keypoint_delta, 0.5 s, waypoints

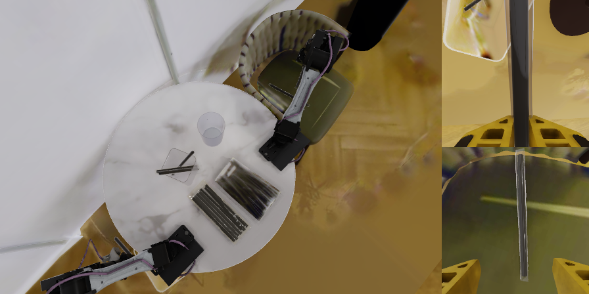R 440 1215 761, 16 91 37, 92 0 -40, 57. L -373 1267 -203, 40 91 2, 41 -20 89, 10. Camera 1112, 0 97 25, 100 0 0

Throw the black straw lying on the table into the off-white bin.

R500500500504501497496501501 L533558483507498478510493486
